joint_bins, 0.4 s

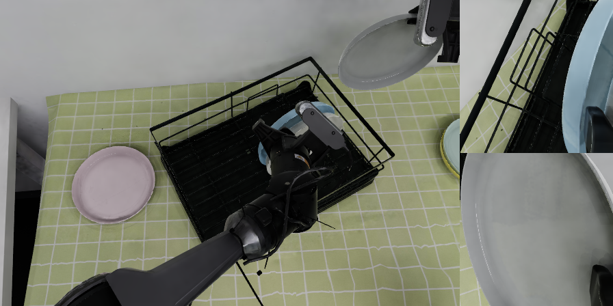R joints -5 109 -121 20 67 -96, 500 -276 324, 63 23 -74, 77 -11 63, 9. L joints -57 111 -86 55 42 -41, 376 -62 173, 76 -16 -64, -54 -69 -47, 15. Camera 89 66 732, 42 -4 -91, -8 -100 0

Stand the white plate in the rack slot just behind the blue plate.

128 128 128 128 128 128 0 130 131 126 129 125 128 35
